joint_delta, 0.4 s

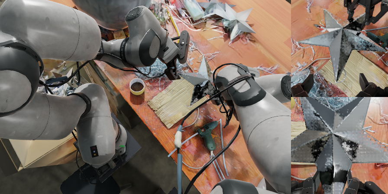R joints 42 9 -15 -135 40 148 -92, 475 45 154, 3 36 -93, 100 -9 0, 53. L joints -28 -29 41 -165 -24 155 84, 412 227 212, 33 -43 -84, -79 -61 0, 89. Camera 35 28 966, 22 25 -94, 75 -66 0

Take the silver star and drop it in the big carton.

R500500500500500500500461 L390522594523435512592500
